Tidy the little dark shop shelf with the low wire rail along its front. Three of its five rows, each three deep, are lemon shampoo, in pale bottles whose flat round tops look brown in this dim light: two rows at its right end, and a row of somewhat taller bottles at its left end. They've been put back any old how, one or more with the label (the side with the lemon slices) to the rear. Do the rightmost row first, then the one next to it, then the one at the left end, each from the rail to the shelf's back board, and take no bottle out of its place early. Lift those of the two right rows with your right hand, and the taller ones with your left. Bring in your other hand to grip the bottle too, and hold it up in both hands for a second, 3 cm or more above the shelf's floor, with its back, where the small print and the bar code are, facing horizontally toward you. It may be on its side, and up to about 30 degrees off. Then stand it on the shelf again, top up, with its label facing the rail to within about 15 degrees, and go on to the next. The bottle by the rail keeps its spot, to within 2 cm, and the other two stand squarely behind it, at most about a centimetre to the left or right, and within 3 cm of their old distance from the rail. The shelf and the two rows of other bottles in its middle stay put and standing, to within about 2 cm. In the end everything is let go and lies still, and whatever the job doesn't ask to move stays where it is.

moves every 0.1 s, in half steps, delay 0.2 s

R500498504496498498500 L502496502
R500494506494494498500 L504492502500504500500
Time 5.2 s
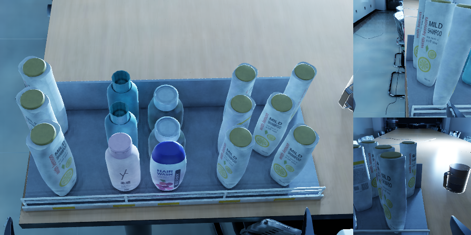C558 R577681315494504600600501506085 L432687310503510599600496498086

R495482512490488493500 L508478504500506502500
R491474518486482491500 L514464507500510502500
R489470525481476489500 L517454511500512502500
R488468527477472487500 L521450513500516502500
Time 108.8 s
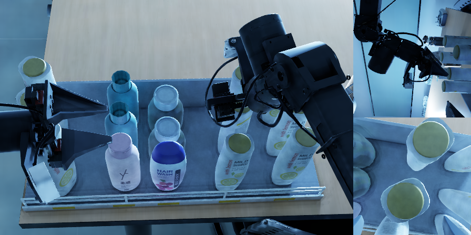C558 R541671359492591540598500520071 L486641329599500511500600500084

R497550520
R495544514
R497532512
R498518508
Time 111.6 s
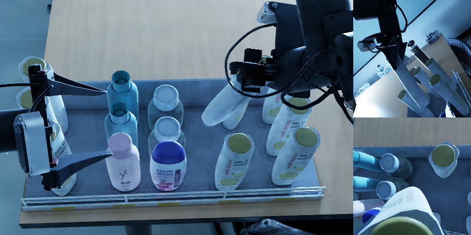C558 R540648356460580545592538514046 L486637328599501514510566425084

R470450466493498552490 L500500500405500487500
R468456468491496552490 L500502500405500487500
R468456470493496552490 L500500500405500487500
R466458470493496552490 L500502500403500488500
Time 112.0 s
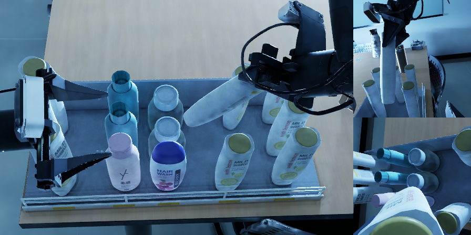C558 R538642350444572541581558509046 L486637328599501514513521403084

R466462470491494552490 L500502502403500488500
R464462470491494554490 L498502502403500486500
R466468470489494553490 L498498500405500487500
R466470470489494551490 L498498500405500487500
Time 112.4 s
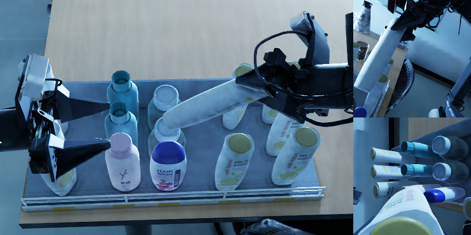C558 R535639345427557537561579500046 L486638328599501513512455411084

R466472470489492551490 L498500500405500487500
R468472468489492551490 L498500500405500487500
R475470477496492536490 L498500500438500492500
R477468479496492532490 L498500500460500494500
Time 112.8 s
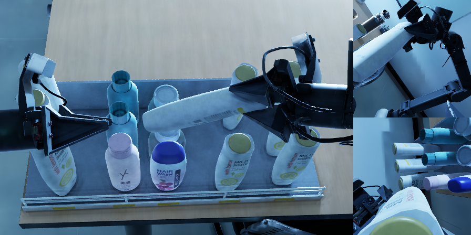C558 R531640340415540534538592488046 L486637328599501513507413452084

R479472479496492532490 L500500500468500496500
R477476475494490534490 L498500500470500496500
R483472481501490524490 L498500500482500497500
R483470481501492520490 L498498500494500498500
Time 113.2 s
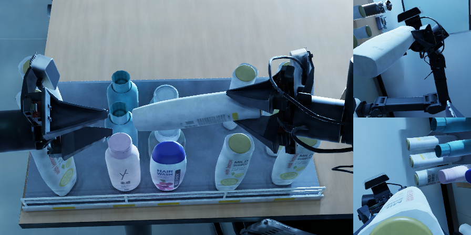C558 R529640338410527534522596481046 L486638328599501513504402478084

R483476479499492522490 L498498500
R483480479499492524490 L498500500
R485478481499492520490
R487476483501494518490
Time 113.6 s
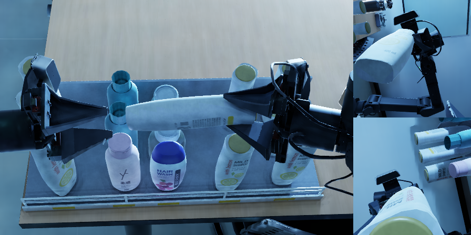C558 R527640336407519533511596476046 L486637328599500513503401484084

R489476485503492512490
R493478490506492508490
R494480492508494504490
R496482492508494504490
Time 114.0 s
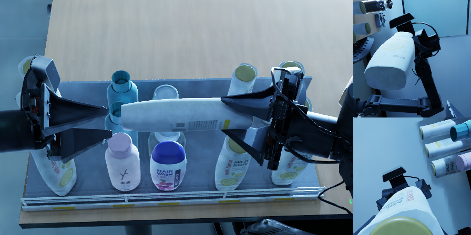C558 R526640335406513532503596472046 L486637328599500513502401484084

R496484492508494502490
R496482492508494502490
R496484494508496502490
R498486498506498502490
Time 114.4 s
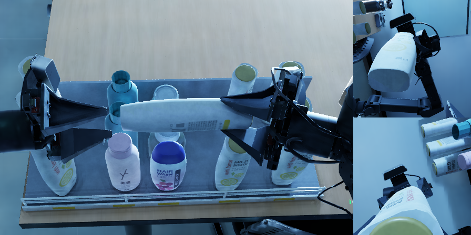C558 R526640335406512531503596472046 L486637328599500513502401483084

R498490498
R498496498
hold
hold
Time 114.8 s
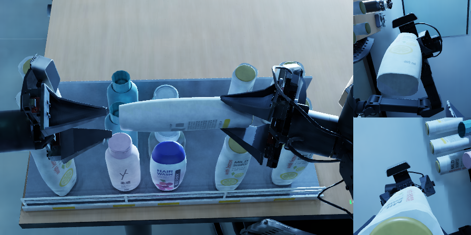C558 R525638334405510530502597475046 L486637328599500513502401483084

hold
L512500505
L522502509502502500500
L543502514504504500500
L551498517504504500500
L543498513
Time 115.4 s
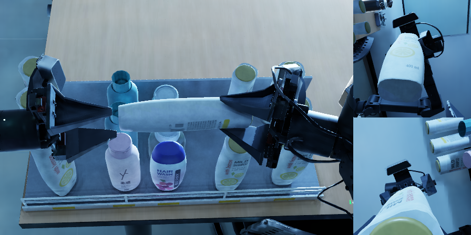C558 R525638334405510530502597475046 L488638328599500512502401484084

L535496510
L533496510504498500500
L532496508
L524496507
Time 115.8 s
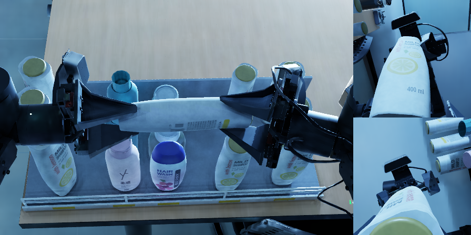C558 R525638334405510530502597475046 L497638330600501509502402483084

L520496507
L514496507
L514496505
L516496505
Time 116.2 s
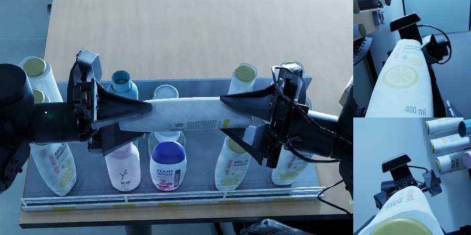C558 R525638334405510530502597475046 L501639331600501509502402482084

L518496503
L516496505
L510496505502500500460
L504496504502500500460
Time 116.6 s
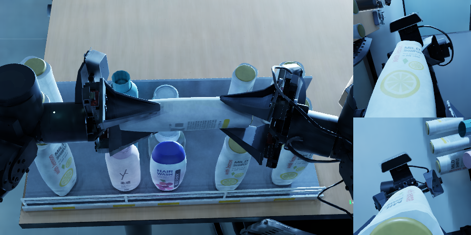C558 R525638334405510530502597475046 L504639331600501509503402482084

L502496502502500500460
L502498500502500500460
L502498500502500500460
L502498500502500500460
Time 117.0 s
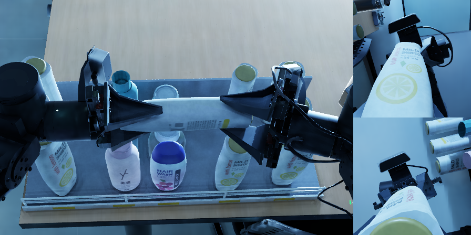C558 R525638334405510530502597475046 L504638331600501509502402482051

L500498500502498500460
L500500500
hold
hold
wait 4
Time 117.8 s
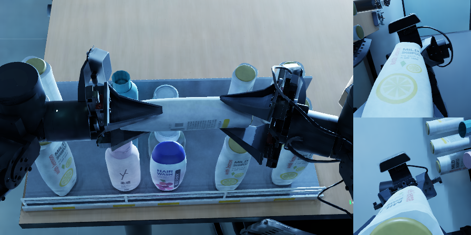C558 R525638334405510530502597475046 L504638331600501509502402481051

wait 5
R502510500500500500535 L500498500
R500518500500500500535 L500496500
R500522500500500500531 L500496500524500501490
R500534504496502498511 L498488502552500503490
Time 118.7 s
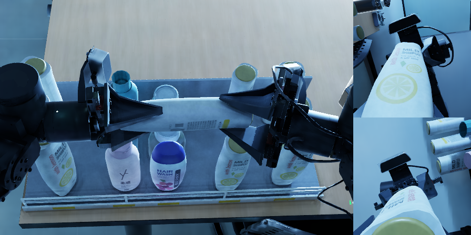C558 R525637334405509530502597475049 L504638331600501509503402481051

R502532504496502498500 L498484498592502507490
R502526506500502498500 L498484498620502509490
R502522506502502498500 L498482498634502510490
R502522504504504498500 L498480498638502510490
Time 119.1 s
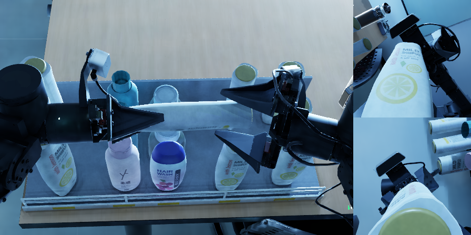C558 R525638333405507530501598480080 L505640332599503511508414449051

R502524504506504498500 L498480498640502510490
R502522506510504499500 L498480498642502510490
R502522508512506499500 L498478498642502510490
R502520508512506501500 L498478496642502510490
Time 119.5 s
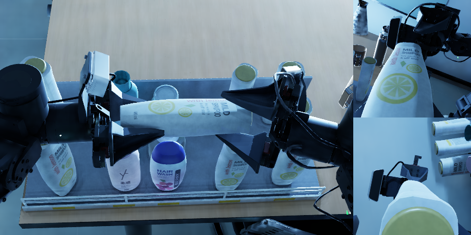C558 R525638333405504530500599486080 L505641332599503511511478403051

R502520508510506501500 L498478496640502510490
R502520508508504498500 L498478496640502510490
R502514508504504498500 L498478496640502510490
R502510508502504498500 L498478494640502510490
